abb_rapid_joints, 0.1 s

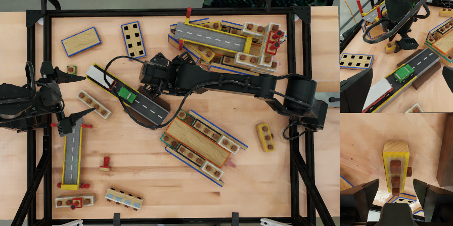R joints -12 128 96 -39 13 36, 150 16 32, 30 24 -92, -64 77 -1, 61. L joints 14 39 42 -39 -3 -4, 61 219 226, 23 -78 -57, -95 -30 3, 79. Camera -3 -2 851, 2 0 -100, -1 -100 0
T_ROB_R: MoveAbsJ [-11.9,128.4,96.3,-39.2,13.1,35.5], vmax, fine, tool0;
T_ROB_R: g_MoveTo 60.6;
T_ROB_L: MoveAbsJ [13.8,38.8,42.2,-38.5,-3.3,-3.9], vmax, fine, tool0;
T_ROB_L: g_MoveTo 78.8;

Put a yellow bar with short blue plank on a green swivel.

T_ROB_R: MoveAbsJ [-12.0,128.8,96.3,-38.8,13.1,35.4], vmax, fine, tool0;
T_ROB_R: g_MoveTo 55.3;
T_ROB_L: g_MoveTo 79.8;
